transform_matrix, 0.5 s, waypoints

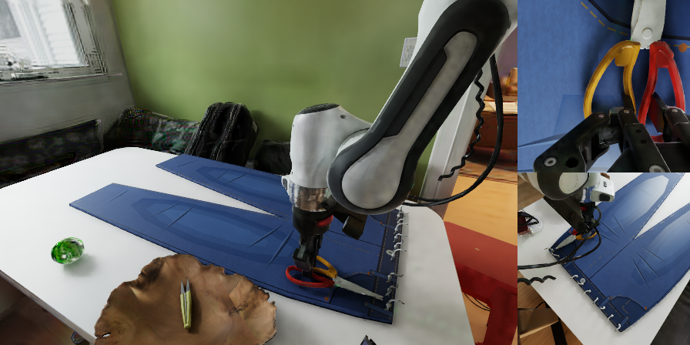R 493 232 29, -4 1 -100, -38 92 2, 22. Camera 240 560 452, 71 -56 -43, -62 -78 -3
matrix: -0.924 -0.381 -0.038 0.493 -0.381 0.924 0.008 0.232 0.032 0.022 -0.999 0.029; gripper: 0.022

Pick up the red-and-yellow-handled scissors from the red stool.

matrix: -0.929 -0.370 -0.005 0.490 -0.370 0.929 -0.002 0.238 0.005 0.000 -1.000 0.025; gripper: 0.000
